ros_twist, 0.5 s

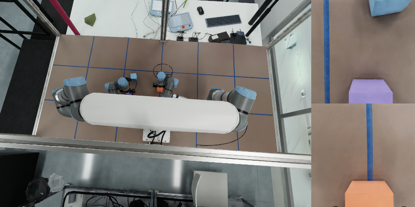R 399 -3 49, 0 0 -100, -1 -100 0, 88. L 321 314 58, 0 0 -100, -1 -100 0, 87. Camera -155 11 1621, 24 1 -97, 6 -100 0

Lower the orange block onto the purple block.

right_twist: {linear: {x: 0.000, y: -0.001, z: 0.072}, angular: {x: 0.00, y: 0.00, z: 0.00}}
right_gripper: {position: 0.088}
left_twist: {linear: {x: 0.009, y: -0.039, z: 0.128}, angular: {x: 0.00, y: 0.00, z: 0.00}}
left_gripper: {position: 0.087}
